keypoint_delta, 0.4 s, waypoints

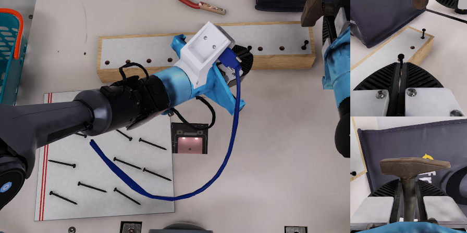R 218 554 401, 4 20 98, 8 -98 19, 19. L 73 624 359, 72 44 54, 59 2 -81, 2. Camera 708, -7 93 37, 100 7 0

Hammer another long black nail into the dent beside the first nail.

R500500500502481504499519496 L507490503503490504509490497
